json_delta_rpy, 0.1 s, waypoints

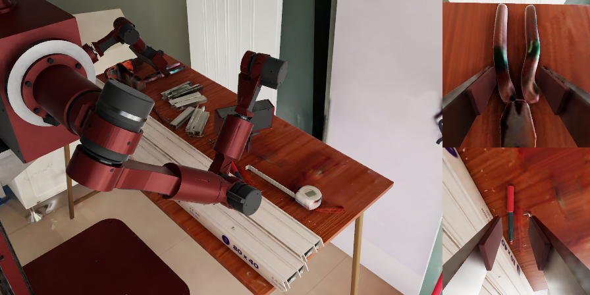R 457 -262 94, 3 6 -100, 92 -38 0, 31. L 659 392 17, 55 -2 -84, -2 -100 1, 53. Camera -267 -934 873, 54 57 -62, 73 -69 0

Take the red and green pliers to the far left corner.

{"right": {"position": {"x": -2.2, "y": 6.3, "z": -11.8}, "rotation": {"roll": -0.1, "pitch": 0.0, "yaw": -0.2}, "grip": 0.32}, "left": {"position": {"x": -0.3, "y": 0.0, "z": -0.4}, "rotation": {"roll": 0.2, "pitch": 0.1, "yaw": -0.7}, "grip": 0.82}}
